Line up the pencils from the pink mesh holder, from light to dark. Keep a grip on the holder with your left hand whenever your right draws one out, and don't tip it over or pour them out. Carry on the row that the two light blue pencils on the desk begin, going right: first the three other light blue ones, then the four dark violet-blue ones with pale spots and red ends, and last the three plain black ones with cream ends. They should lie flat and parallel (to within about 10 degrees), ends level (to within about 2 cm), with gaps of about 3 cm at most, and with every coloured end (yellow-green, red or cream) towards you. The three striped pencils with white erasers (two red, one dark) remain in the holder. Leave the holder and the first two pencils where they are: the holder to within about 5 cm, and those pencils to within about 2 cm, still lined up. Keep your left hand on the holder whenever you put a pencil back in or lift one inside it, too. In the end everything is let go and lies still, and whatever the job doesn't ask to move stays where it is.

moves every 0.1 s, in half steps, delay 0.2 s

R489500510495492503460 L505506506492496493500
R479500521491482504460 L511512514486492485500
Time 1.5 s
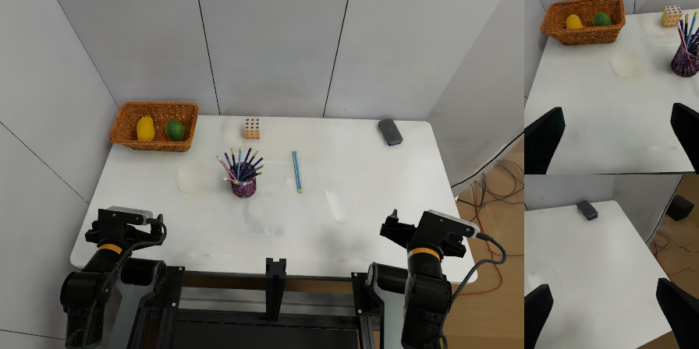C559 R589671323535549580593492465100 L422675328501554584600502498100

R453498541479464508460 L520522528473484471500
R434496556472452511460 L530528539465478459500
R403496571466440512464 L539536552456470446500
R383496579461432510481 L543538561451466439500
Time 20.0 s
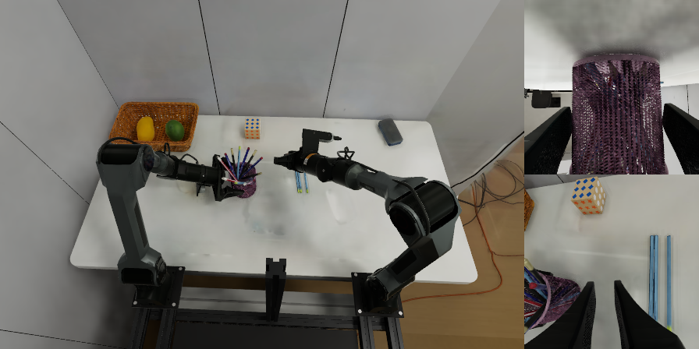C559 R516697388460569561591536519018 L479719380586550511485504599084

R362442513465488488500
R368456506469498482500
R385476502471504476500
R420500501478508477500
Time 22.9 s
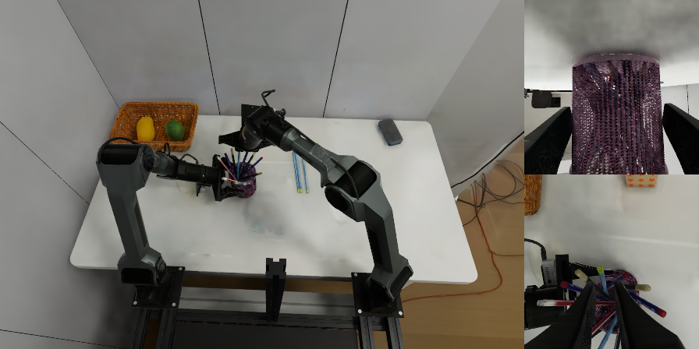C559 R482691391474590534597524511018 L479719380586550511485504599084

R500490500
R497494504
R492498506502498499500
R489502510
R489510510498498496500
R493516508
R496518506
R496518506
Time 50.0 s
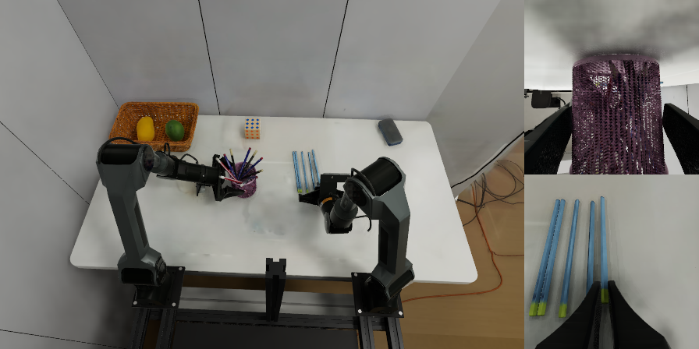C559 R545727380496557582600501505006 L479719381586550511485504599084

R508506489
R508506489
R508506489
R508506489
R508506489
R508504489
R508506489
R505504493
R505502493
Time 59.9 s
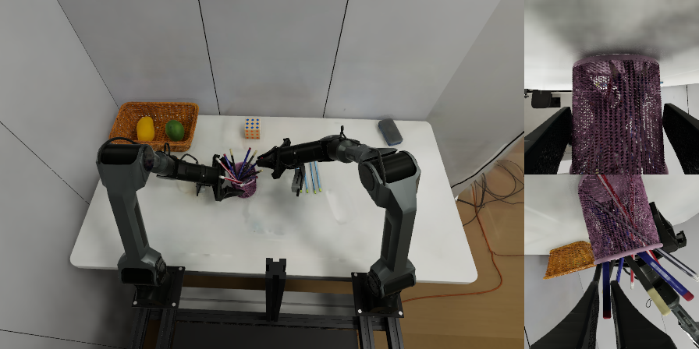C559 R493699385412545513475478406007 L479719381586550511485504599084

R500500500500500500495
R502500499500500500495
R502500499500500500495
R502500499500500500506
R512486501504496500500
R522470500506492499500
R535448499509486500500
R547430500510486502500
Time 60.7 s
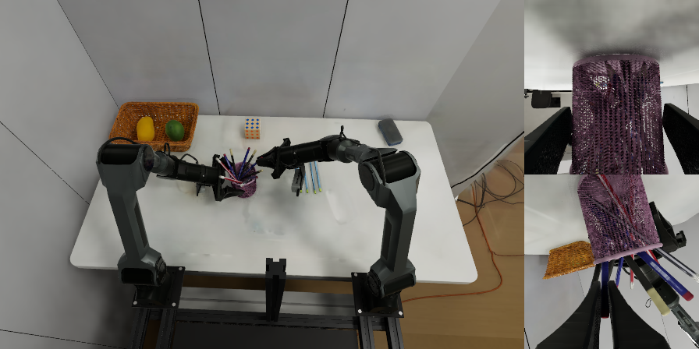C559 R493699385411545512476478405006 L479719381586550511485504599084

R548418490512484501500
R545412478514484502500
R539406461524482499500
R533402449532482498500
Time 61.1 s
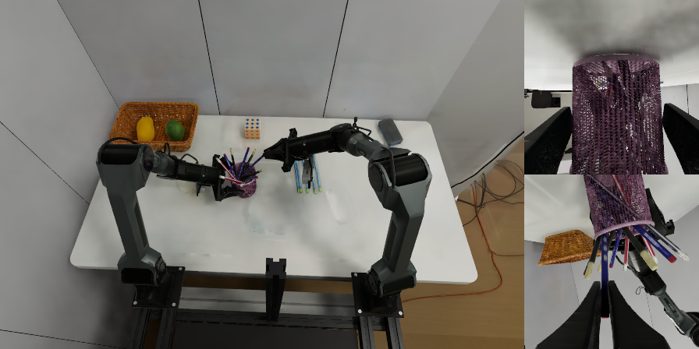C559 R500689386411544509483484403006 L479719381586550511485504599084

R536408451545484492500
R544420459551486486500
R553460477555490476500
R561494493557494466500
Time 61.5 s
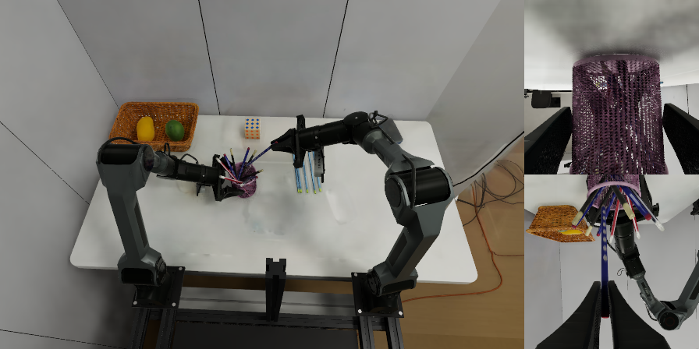C559 R505673380411543511491505401006 L479719381586550511485504599084

R566532512561496451500
R573554527565500442500
R576570534568498434500
R576578534568496429500
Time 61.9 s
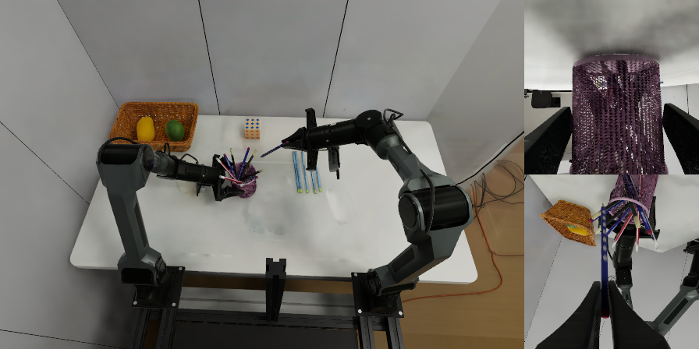C559 R513671378419554521500537407006 L479719381586550511485504599084

R574582529565490424500
R574584524563488423500
R573582518560482422500
R573580513559480420500
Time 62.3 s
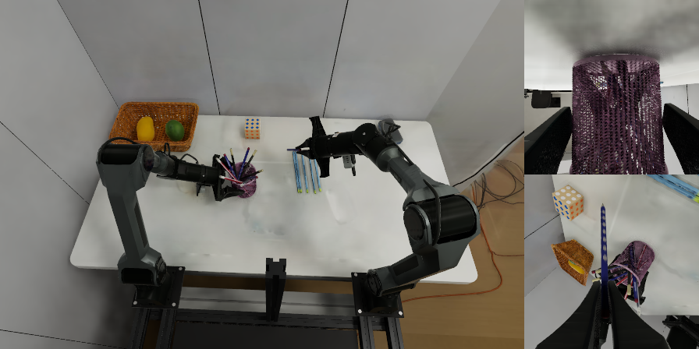C559 R524684383441570541522563426006 L479719381586550511485504599084

R570576506556474419500
R566574504556472419500
R562570499555466420500
R561572497552464419500
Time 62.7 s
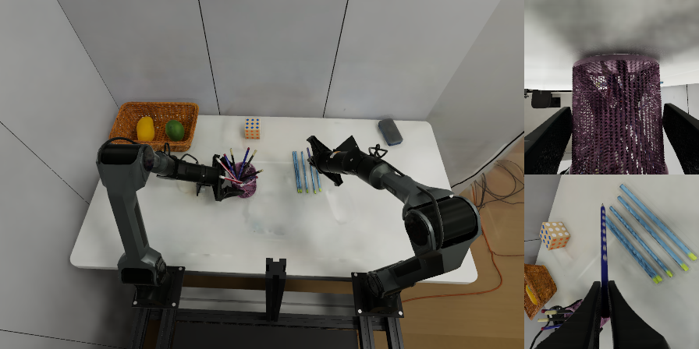C559 R535699384466575557558565450006 L479719381586550511485504599084

R555576494548460419500
R549578492543458419500
R536574492537462429500
R525566492533464435500
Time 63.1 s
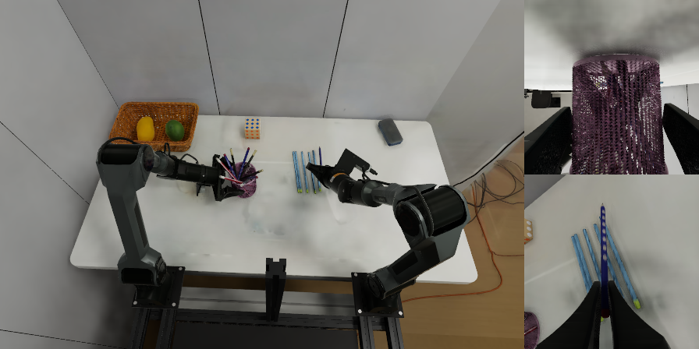C559 R546715382487568572591537482006 L479719381586550511485504599084

R513550498526472452500
R505538502520480464500
R501526502515486475500
R501524497510490480500
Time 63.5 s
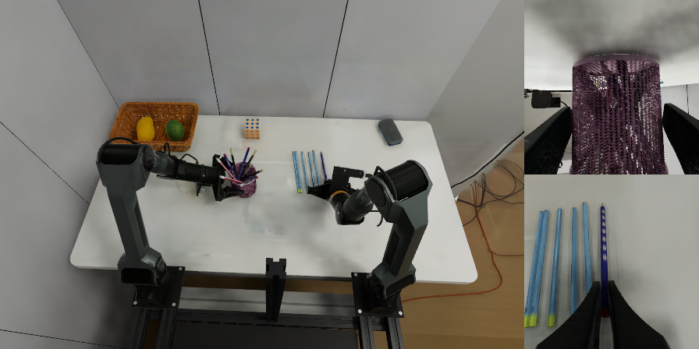C559 R550725382494561579599511499006 L479719381586550511485503599084

R503516492505494487500
R503510492501496493500
R504508489
R504506489
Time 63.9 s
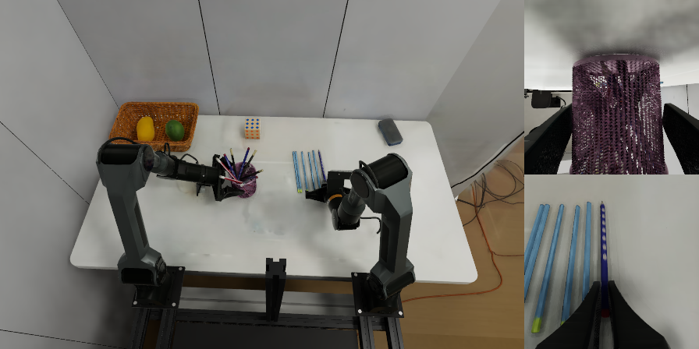C559 R550728383495557582600502505006 L479719381586550511485503599084

R504506489
R504506489
R504506489
R504506489
R503506492
R499506494
R498504496
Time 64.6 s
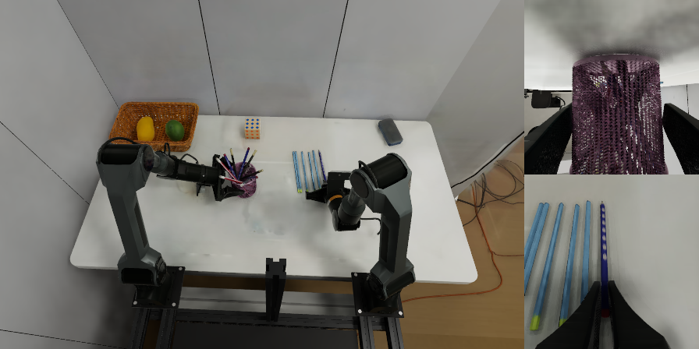C559 R550728382495557582600501505006 L479719381586550511485503599084

R500504496
R501504497
R501504497
R498504496
R498504496
R498504496
R501504497
R501504497
R501504497
R498504496
R498504496
R498504496
R501504497
R501504497
R501504497499500498514
R498504496499500498513
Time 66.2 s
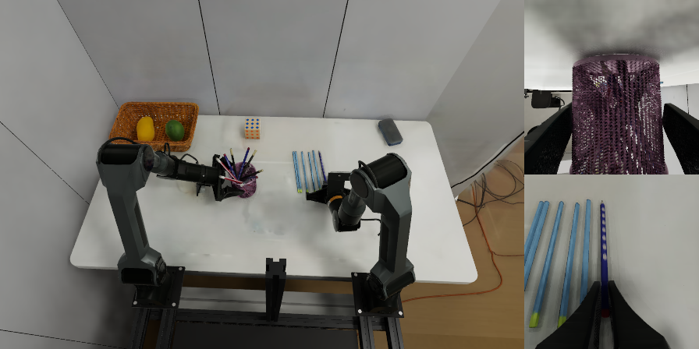C559 R550728382495557582600501505006 L479719381586550511485503599084

R499502498499500498507
hold
hold
hold
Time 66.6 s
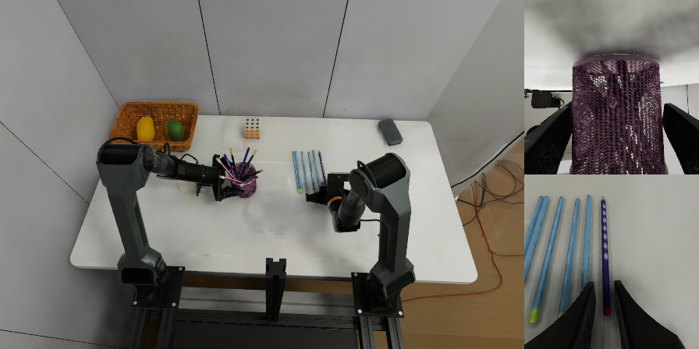C559 R550729381495558582600500506018 L479719381586550511485503599084

R500480500504498500500
R500462496508494498500
R474436488513482496500
R448420481518472491500
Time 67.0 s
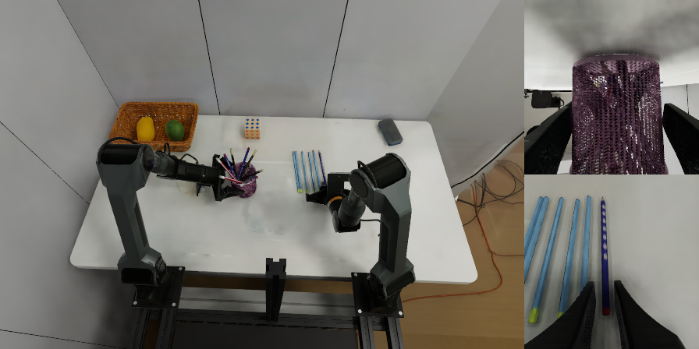C559 R550727381495557582600499506018 L479719381586550511485503599084

R406416472520460490500
R383418465521452492500
R370424461519450493500
R364428457519448493500
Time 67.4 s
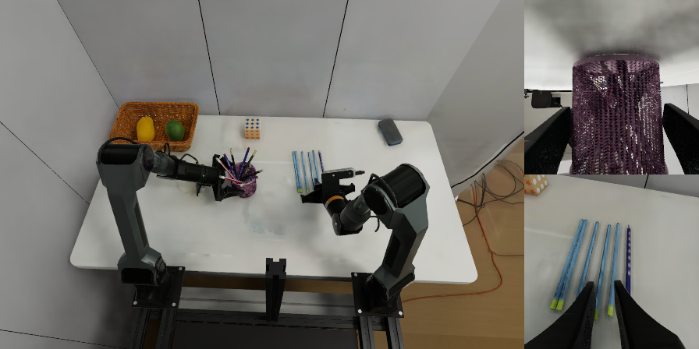C559 R538714377480548585596493526018 L479719381586550511485503599084

R358428455520450495500
R358424455521452497500
R373428457521456498500
R387434459519462498500
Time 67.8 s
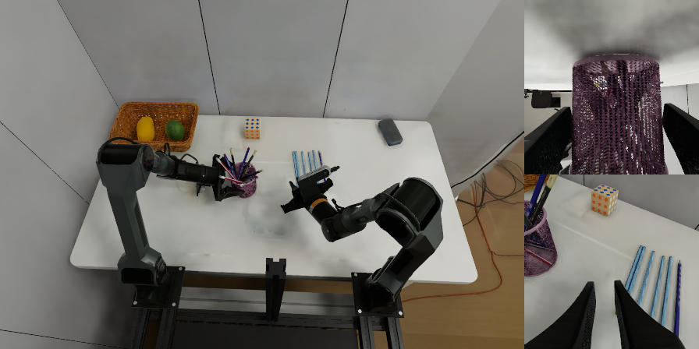C559 R519705370460543581586486550018 L479719381586550511485503599084

R414446468515472499500
R431456476512478501500
R459468489506488504500
R479476497504494503500
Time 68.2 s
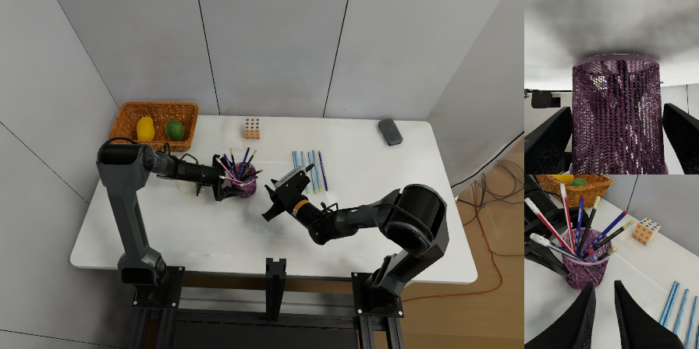C559 R502698364444537574573479565018 L479719381586550511485503599084

R487482502
R490482503
R490482503503498505500
R490480503503500505500
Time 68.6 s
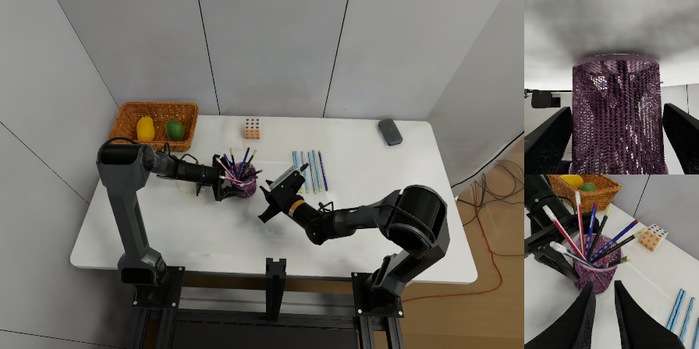C559 R499697363442537573571478567018 L479719381586550511485503599084

R491480504503500505500
R491482504503500505500
R491482504503500505500
R491482504503500505500
R493482503503500505500
R493482503503500505500
R491482504503500505500
R493482503503500505500
R493482503503500505500
R491482504503500505500
R492482506503500505500
R494482505503500505500
R494482505503500505500
R491482504503500505500
R491482504503500505500
R493482503503500505500
R493482503503500505500
R493482503503500505500
R492482506503500505500
R489484510501500506500
R486488513499502507500
R485492516499502507500
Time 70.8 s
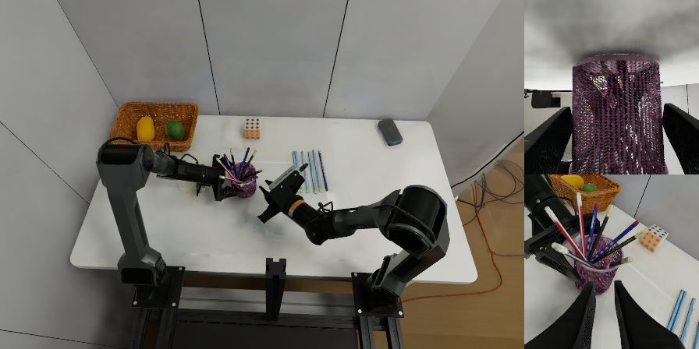C559 R499696363442537573570478567018 L479719381586550511485503599084

R486498518497504508500
R487502520496504506500
R489500519496504506500
R489496519498502505500
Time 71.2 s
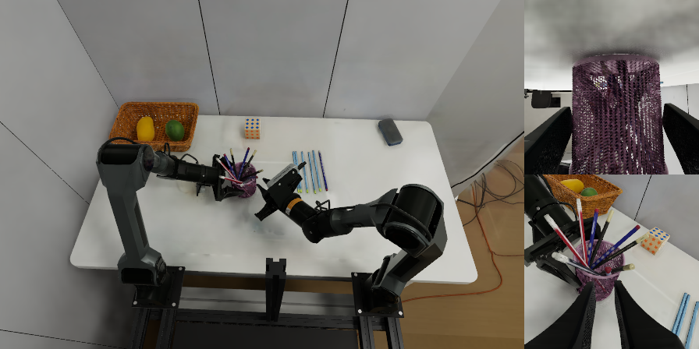C559 R497696364442536573571480567018 L479719381586550511485503599084

R488498517
R486502518
R487504520
R487504520
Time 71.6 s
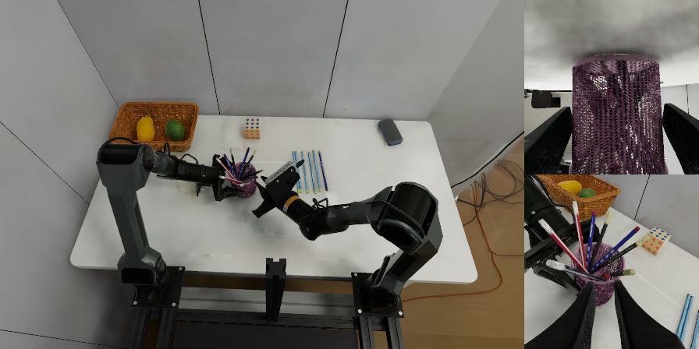C559 R495696366442536573573482566018 L479719381586550511485503599084

R488500517
R488500517
R487500520
R487504520
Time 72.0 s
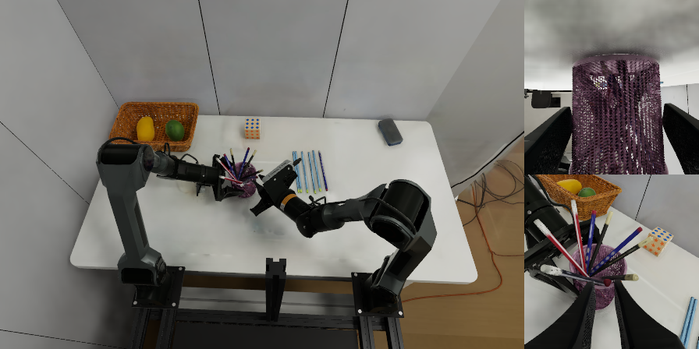C559 R494697368442536573573483567018 L479719381586550511485503599084

R488502517
R493500512
R495498509
R497496508
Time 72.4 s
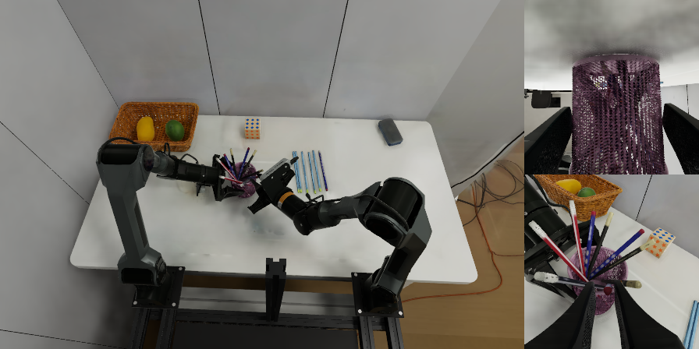C559 R492698370442536573573483567018 L479719381586550511485503599084

R496496506
R496496506
R498496505
R498496505
R498498505
R498496505
R498496505
R498496505
R499498507
R498496505
R498498505
R498498505
R498498505
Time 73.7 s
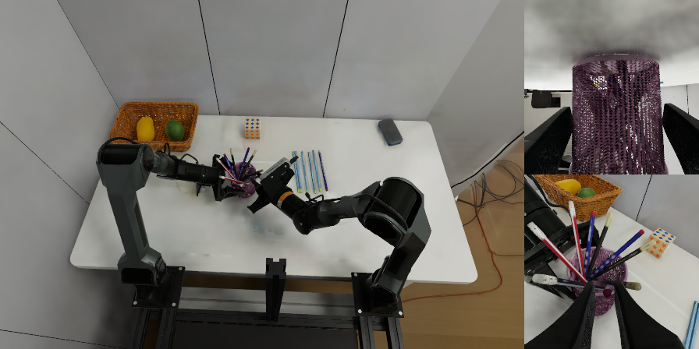C559 R492698370442536573573483567018 L479719381586550511485503599084

R498496505
R498498505
R498498505
R498498505
R498498505
R498498505
R497498504
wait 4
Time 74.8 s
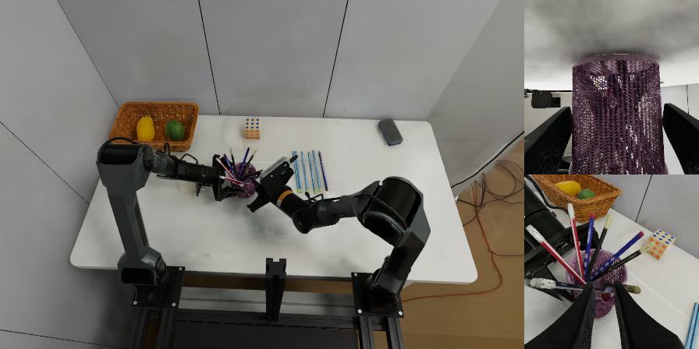C559 R492698371442536573573483566018 L479719381586550511485503599084

R500500500500500500495
R500500500500500500495
R500500500500500500495
R500500500500500500495
R500500500500500500495
R500500500500500500495
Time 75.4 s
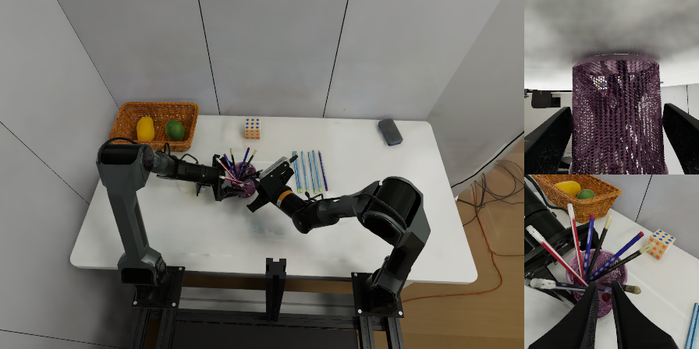C559 R492698371442536573573483566011 L479719381586550511485503599084

R500500500500500500495
R500500500500500500495
R500500500500500500495
R500500500500500500495
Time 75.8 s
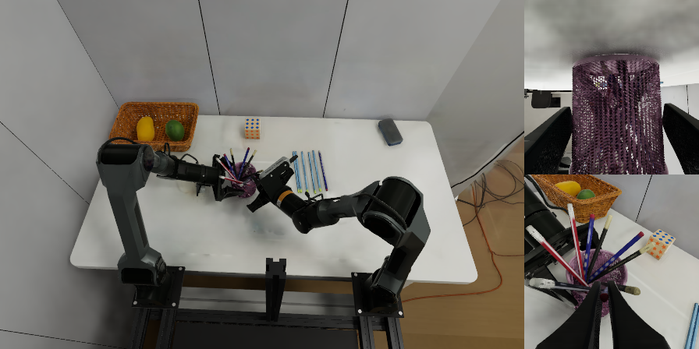C559 R492698371442536573573483566006 L479719381586550511485503599084

R500500500500500500508
hold
R506486490500502500500
R510470480499506503500
R517450467499506503500
R526436456
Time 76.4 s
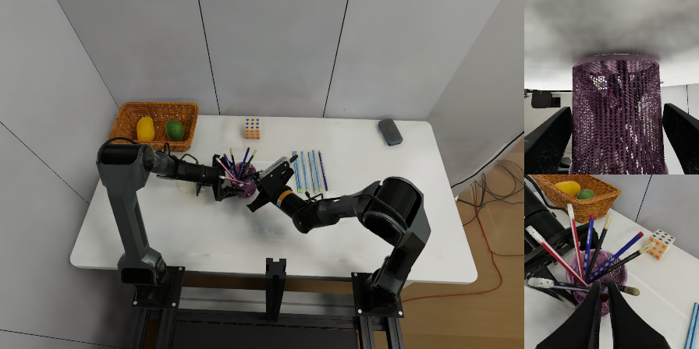C559 R492697371442536573573483566006 L479719381586550511485503599084

R526426456498502501500
R524420462496502502500
R525414474495502504500
R527404487495504509500
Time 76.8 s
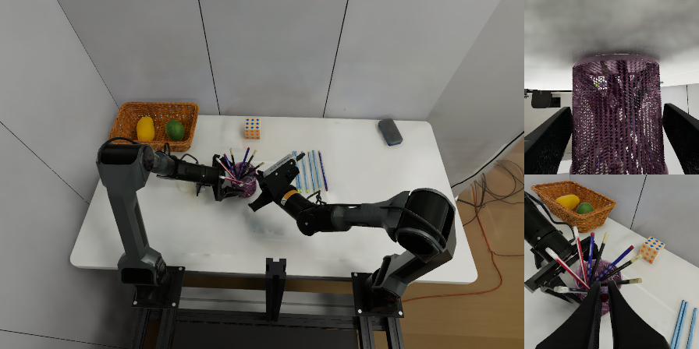C559 R495686366443534575575485564006 L479719381586550511485503599084

R535402499498506510500
R544406508499508512500
R568428529498514510500
R582444545495520509500
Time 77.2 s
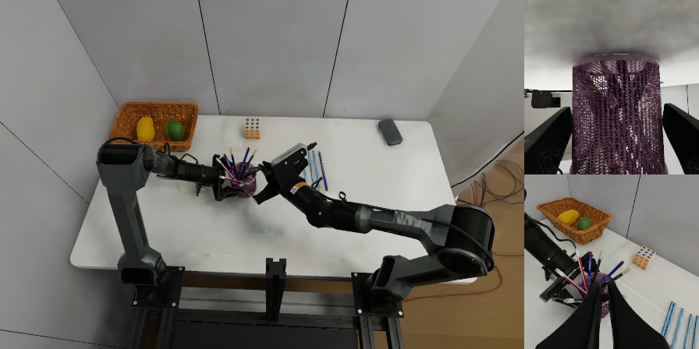C559 R500668364444532576578491562006 L479719381586550511485503599084

R597474573491530504500
R605496593487536502500
R610522607486540498500
R607540611483538497500
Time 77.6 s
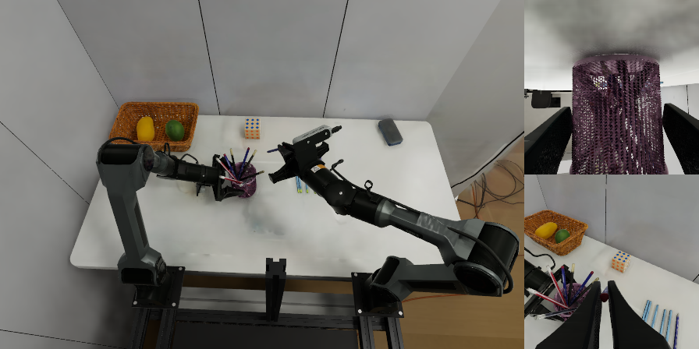C559 R515662375456533583588496548006 L479719381586550511485503599084

R605560607482536495500
R602566602480534496500
R603576594481532498500
R603580590482530500500
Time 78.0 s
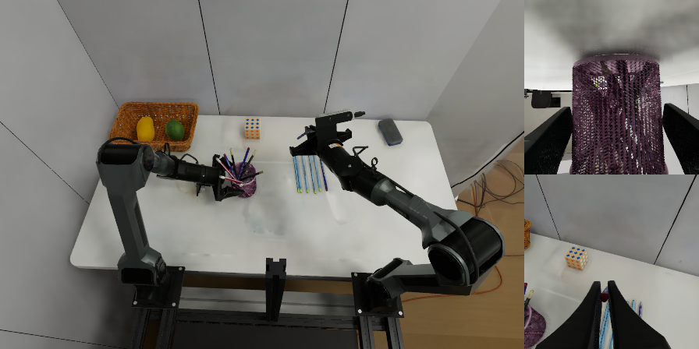C559 R532669392475541588596497529006 L479719381586550511485503599084

R589588573484526503500
R575590559486522502500
R544582532491512504500
R521572512495506504500
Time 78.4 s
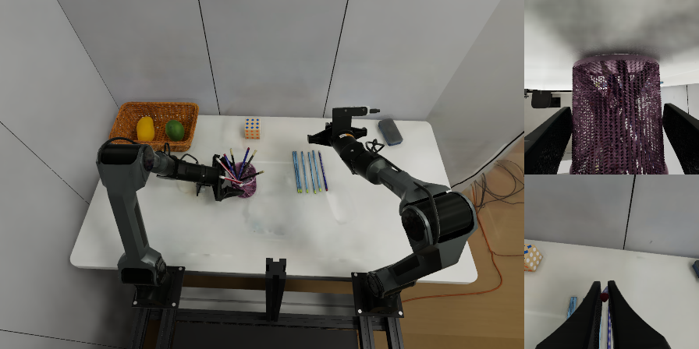C559 R549683406491551586599499511006 L479719381586550511485503599084

R508552480
R506542457
R508536443499502498500
R504540436
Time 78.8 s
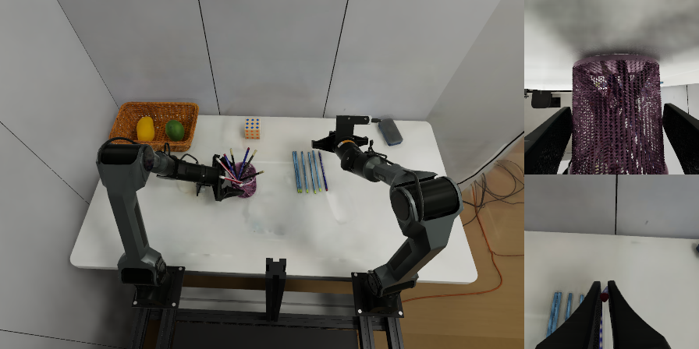C559 R553695407494554584600502506006 L479719381586550511485503599084

R504550431
R504556431495498498500
R504562434493498499500
R503566437493498499500
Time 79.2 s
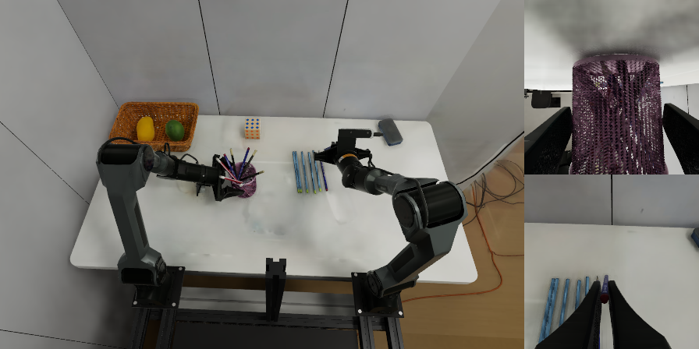C559 R554700397495552585600501505006 L479719381586550511485503599084

R502570439493498499500
R503574443492498497500
R503578447490498498500
R502580450490498498500
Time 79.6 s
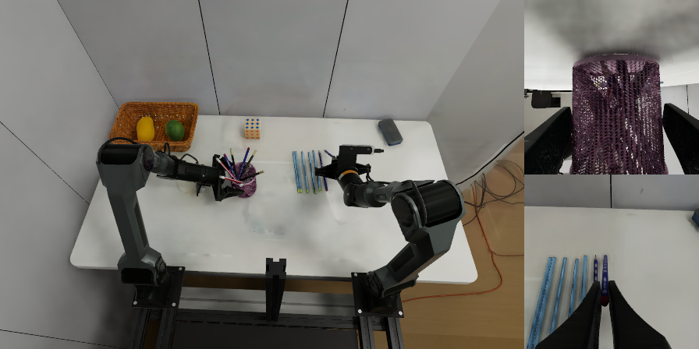C559 R555706390495553585600501505006 L479719381586550511485503599084

R501580455491500500500
R501580460493500499500
R501572466493500499500
R502562472495498498500
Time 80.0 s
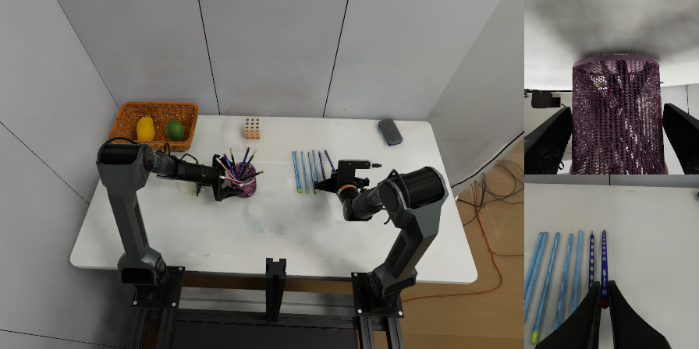C559 R556717385495555584600501505007 L479719381586550511485503599084

R500548478495498498500
R500538482
R501526484
R501516484
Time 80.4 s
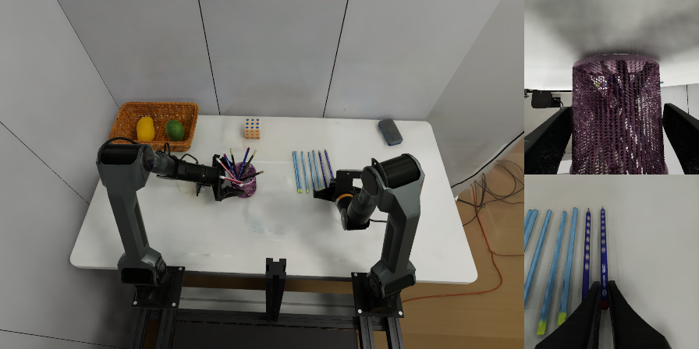C559 R556726383495556583600501505007 L479719381586550511485503599084

R500510487
R500508487
R502508486
R502508486
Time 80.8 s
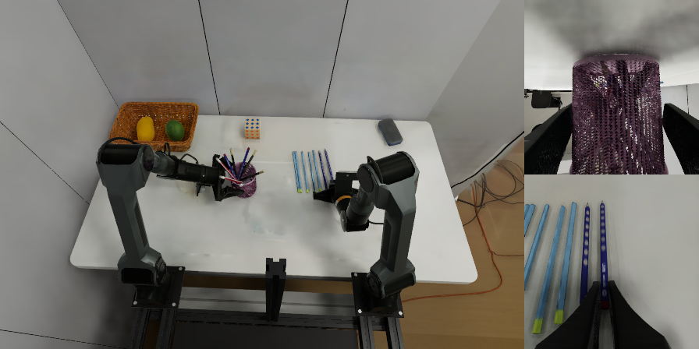C559 R556727382495556583600501505006 L479719381586550511485503599084

R500508487
R499508485
R499508485
R500508487
R502508486
R502508486
R500508487
R499508485
R500508487
R502508486
R500508487
R500508487
R500508487
R502508486
R500508487
R500508487
R500508487
R502508486
R500508487
R501506488497498499514
R499506489497498499512
R500504491497498499507
R499502494
R500500496
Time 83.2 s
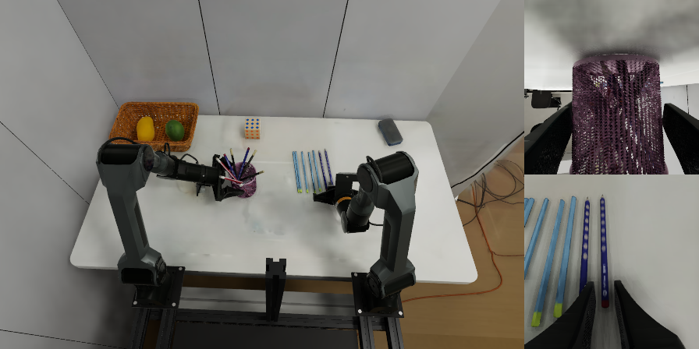C559 R556728381495557582600501505018 L479719381586550511485503599084

R498500496
R497488504495500504500
R497476512493502508500
R482450531485500519500
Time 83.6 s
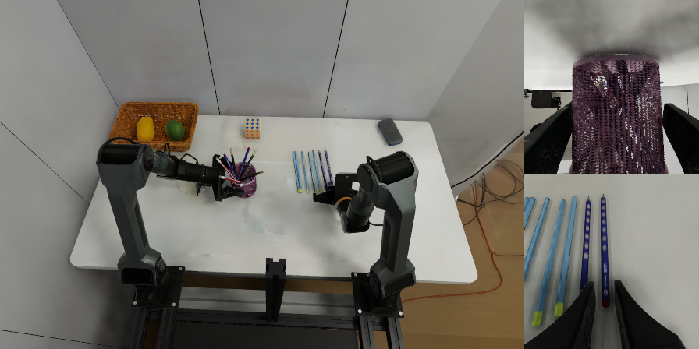C559 R556728381495558582600501506018 L479719381586550511485503599084

R466430545480498527500
R426416545469494533500
R396412537458492533500
R372410524453494527500
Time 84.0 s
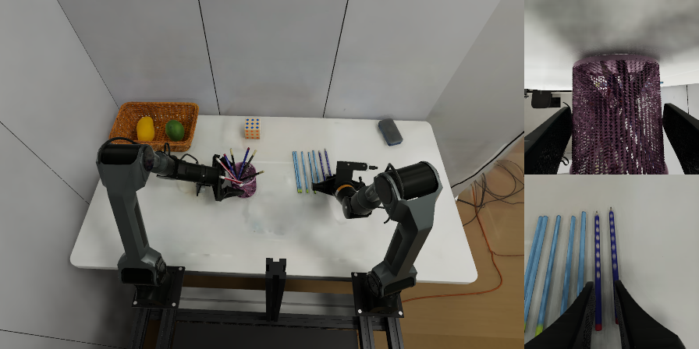C559 R550719387486565575599515505018 L479719381586550511485503599084

R361412512452498521500
R358412500455504513500
R359412493457510507500
R358420487461516501500
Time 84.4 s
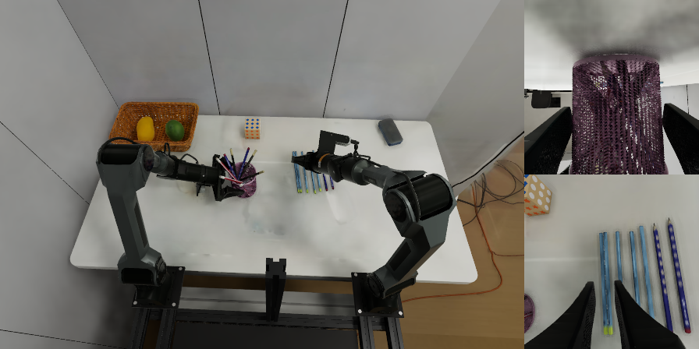C559 R531706392475577559595530503018 L479719381586550511485503599084

R355428481463518498500
R365446479470522497500
R375460481476524496500
R404480484484522494500
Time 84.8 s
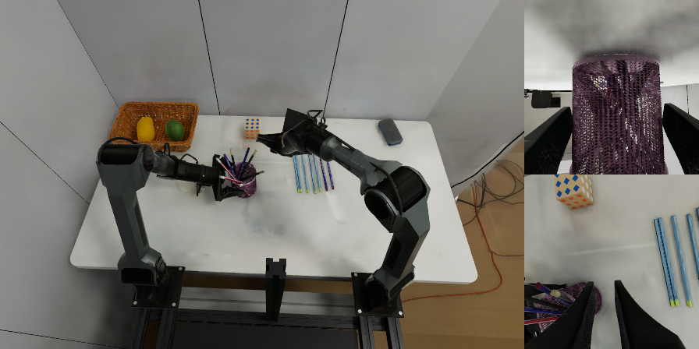C559 R502691392477588543594531487018 L479719381586550511485503599084

R428492488488518494500
R463498491494510496500
R487498495496506497500
R501494497
